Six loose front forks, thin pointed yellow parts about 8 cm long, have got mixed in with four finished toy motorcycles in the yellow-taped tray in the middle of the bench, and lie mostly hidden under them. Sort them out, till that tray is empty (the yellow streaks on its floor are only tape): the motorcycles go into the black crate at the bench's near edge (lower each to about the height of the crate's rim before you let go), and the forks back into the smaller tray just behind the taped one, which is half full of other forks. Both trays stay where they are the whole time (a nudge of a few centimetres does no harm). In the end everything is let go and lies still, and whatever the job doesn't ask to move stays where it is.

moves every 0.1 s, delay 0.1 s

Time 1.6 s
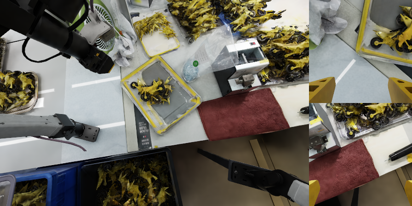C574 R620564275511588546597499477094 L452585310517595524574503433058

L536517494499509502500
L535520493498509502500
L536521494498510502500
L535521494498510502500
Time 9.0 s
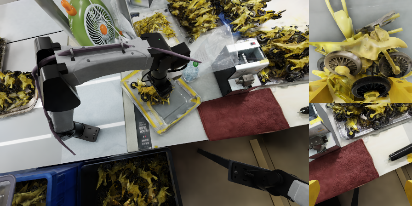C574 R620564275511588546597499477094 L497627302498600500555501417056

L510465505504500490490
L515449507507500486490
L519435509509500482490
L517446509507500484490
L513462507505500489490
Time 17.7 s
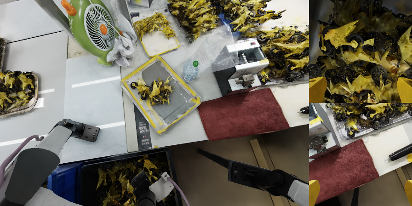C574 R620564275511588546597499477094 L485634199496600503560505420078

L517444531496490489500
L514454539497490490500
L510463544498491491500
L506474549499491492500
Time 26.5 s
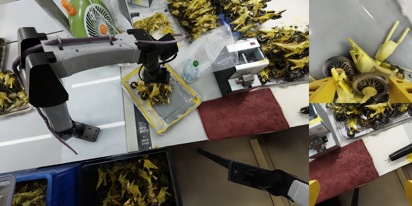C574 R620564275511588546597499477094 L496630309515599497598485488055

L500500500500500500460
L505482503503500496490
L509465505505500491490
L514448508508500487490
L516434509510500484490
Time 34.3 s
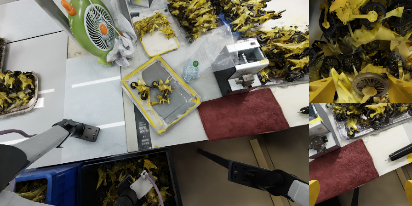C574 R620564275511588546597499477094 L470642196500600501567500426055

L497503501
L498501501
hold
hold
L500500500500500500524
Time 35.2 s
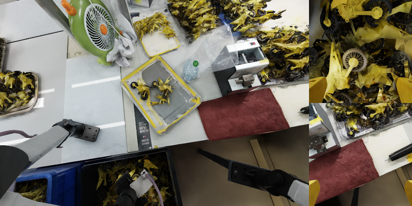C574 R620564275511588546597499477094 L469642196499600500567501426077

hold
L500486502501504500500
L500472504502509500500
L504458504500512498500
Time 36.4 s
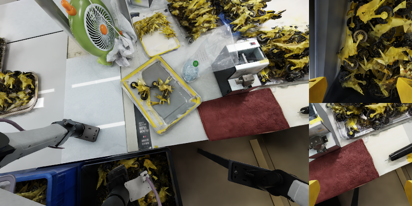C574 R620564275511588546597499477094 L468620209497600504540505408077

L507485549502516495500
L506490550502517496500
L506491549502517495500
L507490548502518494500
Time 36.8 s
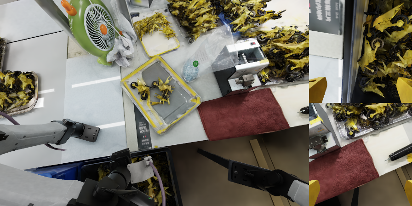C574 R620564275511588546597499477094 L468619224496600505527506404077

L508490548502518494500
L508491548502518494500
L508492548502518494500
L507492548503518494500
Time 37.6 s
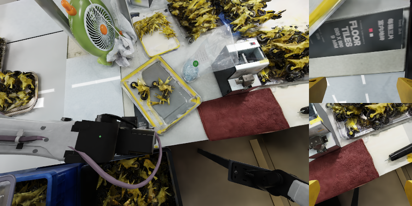C574 R620564275511588546597499477094 L470620251499600506499506400077

L505492548504519494500
L504492547504519495500
L504491547504519495500
L504492548504518495500
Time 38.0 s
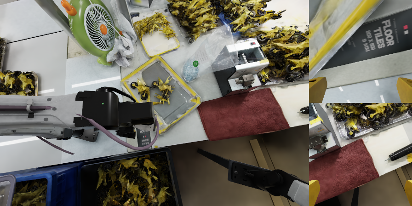C574 R620564275511588546597499477094 L470621267502600506482506402077

L505493548504518495500
L505494548504518496500
L505494548504519497500
L507495548504519497500
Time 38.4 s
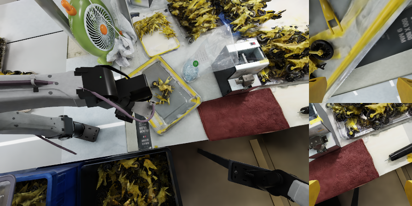C574 R620564275511588546597499477094 L469621280504600507469508405077

L512492549504518495500
L513489535503514494500
L513488532502513495500
L513489531502512495500
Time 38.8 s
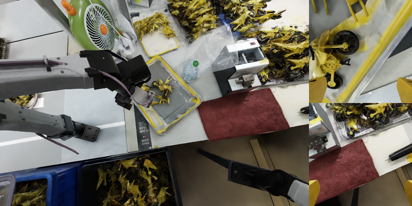C574 R620564275511588546597499477094 L469623291504600508455509411077

L512490534502510494500
L510490525502507495500
L511489522502507494500
L512488522502506494500
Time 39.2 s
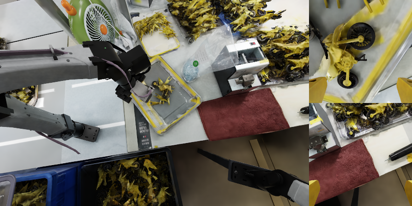C574 R620564275511588546597499477094 L469623298505600507446509416077

L511488523502505494500
L511488521502504494500
L511488519502503494500
L511489519502503494500
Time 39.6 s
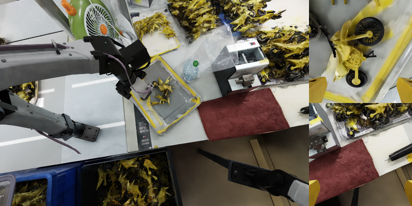C574 R620564275511588546597499477094 L470623302506600507442509419077

L511489520503502494500
L510489520503502494500
L510488517502501494500
L510488514502500495500
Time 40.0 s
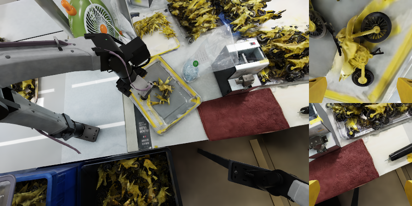C574 R620564275511588546597499477094 L470624305506600507439509421077

L510488512502500495500
L509489511502499495500
L509488510502499495500
L508488510502499495500
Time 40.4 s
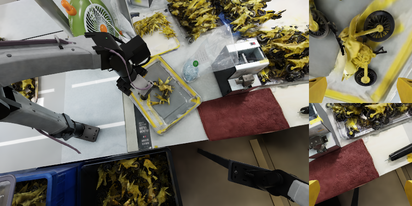C574 R620564275511588546597499477094 L471623306507599507439510421077

L506491508501499496500
L504494505501499497500
L503496503
L502497501
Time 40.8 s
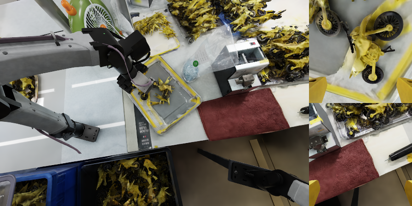C574 R620564275511588546597499477094 L472621308510599508440513421077

L501498501
L501498501
hold
hold
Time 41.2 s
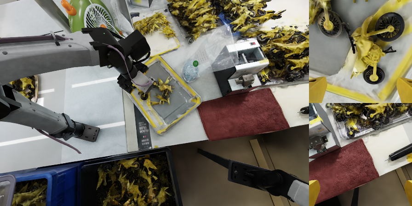C574 R620564275511588546597499477094 L472621308511599508440513421077

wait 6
L499510500498500503478
L499519500496500505478
L498522500495500506489
L496528498494500508500
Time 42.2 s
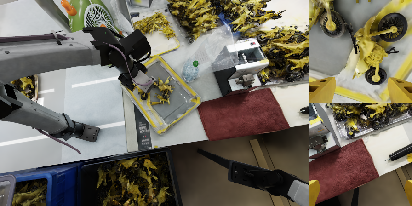C574 R620564275511588546597499477094 L473623308509599507440511421057

L496526497495500507500
L497524497495500507500
L497521497495500506500
L497520497495500506500
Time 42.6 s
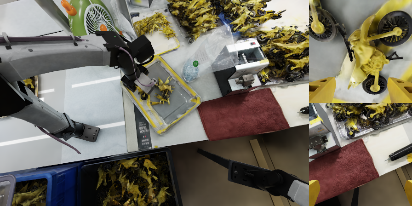C574 R620564275511588546597499477094 L473628309505600504440507420057

L496516496496500505500
L495516496496500505500
L494517495496500505500
L494519495496500506500
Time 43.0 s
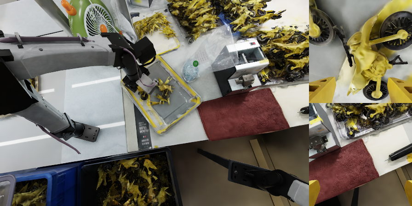C574 R620564275511588546597499477094 L473631309503600503440504420057

L495518495496500505500
L495515496496500505500
L496512496497500504500
L496510496497500503500
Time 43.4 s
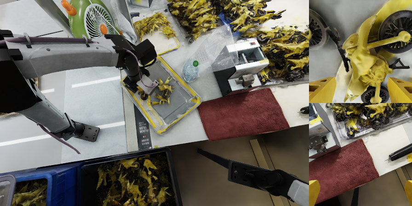C574 R620564275511588546597499477094 L472632309501600502440502420057

L495510496497500504500
L495510496497500504500
L496508497498500503500
L498505498
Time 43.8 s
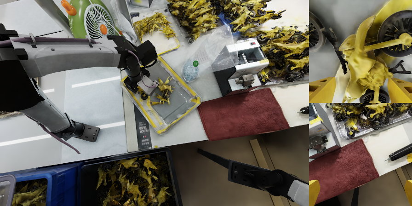C574 R620564275511588546597499477094 L472634308500600500440500420057

L498502498
L498502498
L498502498
L498502498
L498502498
L498502498
L498502498
L498502498
L498502498
L498502498
L498502498499501501460
L498502498499501501460
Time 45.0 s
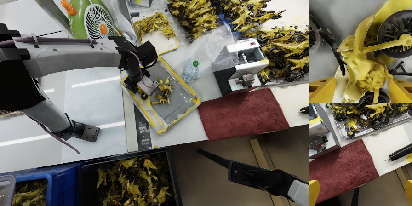C574 R620564275511588546597499477094 L472635308499600500440500420038

L499501499499500501463
L499501499500500500464
L499500499500500500464
L503486502503500496490
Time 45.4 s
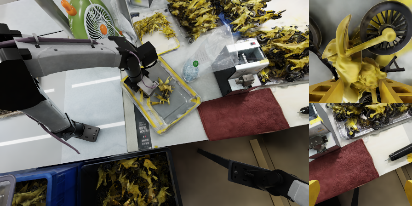C574 R620564275511588546597499477094 L472635308499600500440499420037

L506472505506500493490
L510458507508500489490
L514445510511500485490
L516439512512500484490
L516439512512500484490
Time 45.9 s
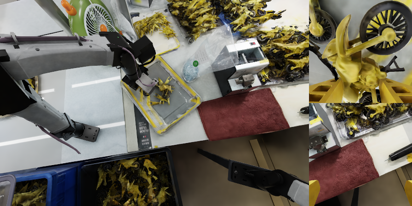C574 R620564275511588546597499477094 L474625309508600506440509421037

L514454510509500488490
L512464509508500490490
L510472508506500492490
L509475507505500493490
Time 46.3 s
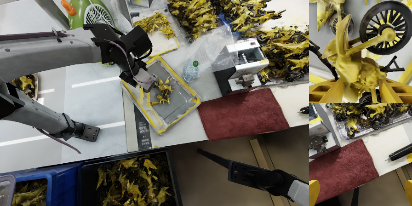C574 R620564275511588546597499477094 L475620310512599510441515421037

L508475506505500494490
L508475506505500494490
L508478507505500494490
L506485505503500496490
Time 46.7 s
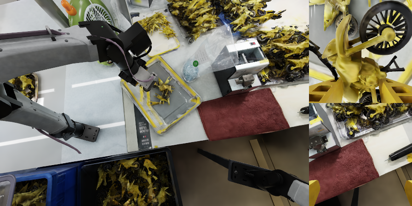C574 R620564275511588546597499477094 L476616311515598512441518421037

L503494503
hold
hold
hold
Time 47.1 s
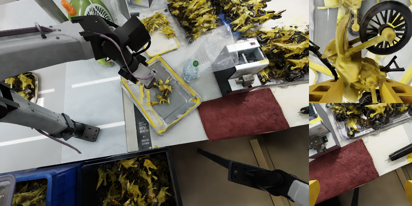C574 R620564275511588546597499477094 L477613312518597514442522422037

L500502500
hold
L500502500
L500502500
L500503500
L500503500
L500503500
L500503485
L500503470
L499504458499500502490
L498502452
L496500453499497502490
L494502454499496502490
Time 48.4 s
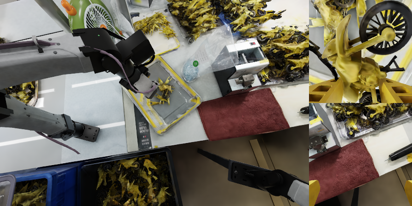C574 R620564275511588546597499477094 L479613298517598512438520424037

L493503454499495503490
L492504454499495503490
L491504455499495503490
L491504456499495503490
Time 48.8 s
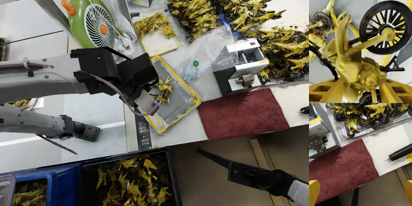C574 R620564275511588546597499477094 L480613282516598510437518424037

L491504456500495503490
L491504456500494503490
L490504457500494503490
L490504458500494503490
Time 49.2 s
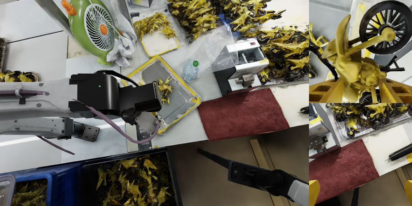C574 R620564275511588546597499477094 L481613269514599508437515424037

L491504459500494503490
L491504459500494503490
L493504459500494502490
L496503459500494502490
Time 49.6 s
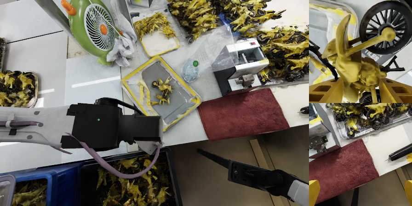C574 R620564275511588546597499477094 L480614252511599507437513424037

L498504459500495502490
L501504459500495502490
L501504459500495502490
L501503459500494502490
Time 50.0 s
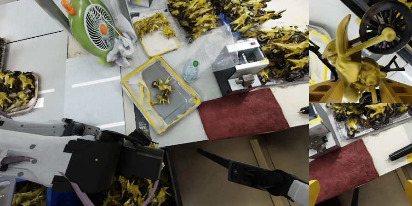C574 R620564275511588546597499477094 L480614237509599506436510424037

L501503459500495502490
L501504458500495501490
L501504457500495501490
L500504457500495502490
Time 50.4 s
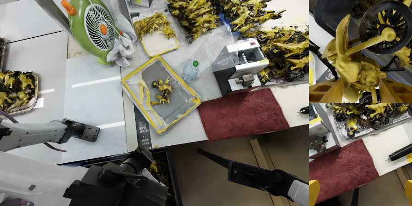C574 R620564275511588546597499477094 L480614225508600505437509423037

L500504457500495502490
L500505457500495502490
L500505457499496502490
L500505456499496502490
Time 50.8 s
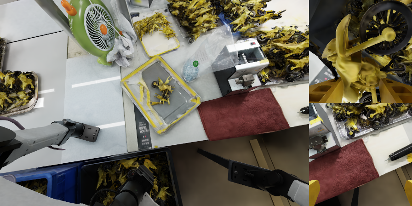C574 R620564275511588546597499477094 L481614209506600505437508423037

L499508456499496503490
L499511456499496503490
L498519458499496503490
L498525461499496503490
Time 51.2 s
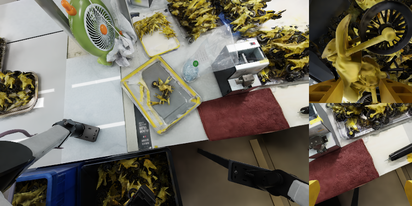C574 R620564275511588546597499477094 L482616194505600504437506422037

L497533467499497503490
L497538472499497503490
L497539480499497503490
L496537486499497503490
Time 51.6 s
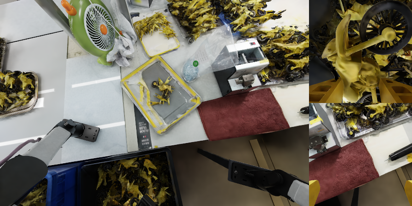C574 R620564275511588546597499477094 L482625186503600503438504422037

L495534491500498503490
L491527497502498504490
L488529501503499505490
L489529501502499504490
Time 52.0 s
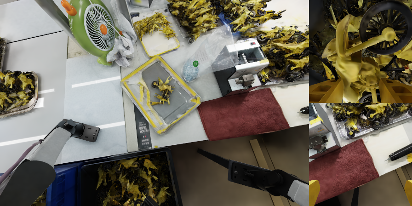C574 R620564275511588546597499477094 L484631182503600500439502421037

L489529501502499504490
L488528503503499505490
L488526503503499505490
L488525502503499504490
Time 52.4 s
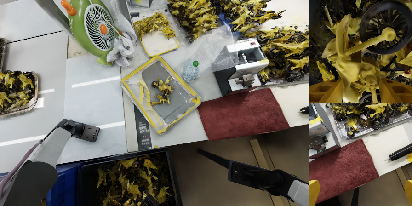C574 R620564275511588546597499477094 L484635182503600499439501421037

L488525502503499504490
L488525502503499504490
L488522503503499504490
L488519504503499504490
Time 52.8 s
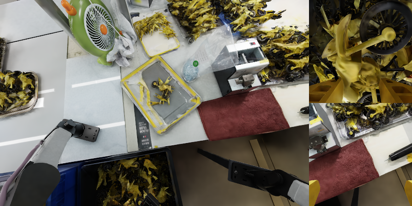C574 R620564275511588546597499477094 L484638182503600499439501421037

L488517503502500504490
L489516503502500504490
L488516503503500504490
L490513503502500503490
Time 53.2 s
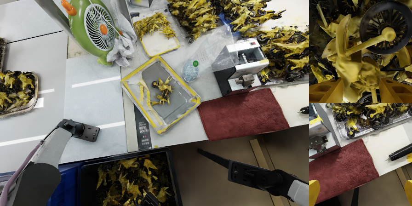C574 R620564275511588546597499477094 L483640182501600500439501421037

L494508501
L498503501
hold
hold
